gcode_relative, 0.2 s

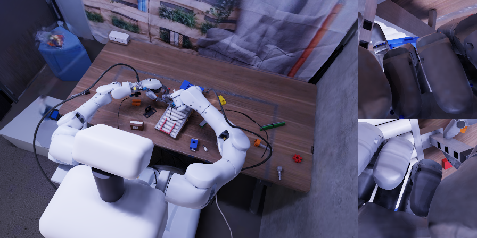R 545 79 135, -5 72 -70, -57 55 61, 68, tips -58 -125 242, -56 -208 241, -19 -135 144, 4 -133 146, 21 -137 140. L 573 110 85, 1 -48 -88, 95 -28 16, 9, tips -75 157 212, -76 176 214, -35 142 114, -14 142 110, 7 145 107. Camera -170 -242 1221, 48 18 -86, 34 -94 0

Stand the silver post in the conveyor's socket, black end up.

T1 G91 G1 X0.0 Y0.0 Z0.0 A0.0 B0.0 C0.0 S66.1
T2 G91 G1 X-1.2 Y1.4 Z-0.6 A-2.1 B-2.3 C-0.4 S0.0
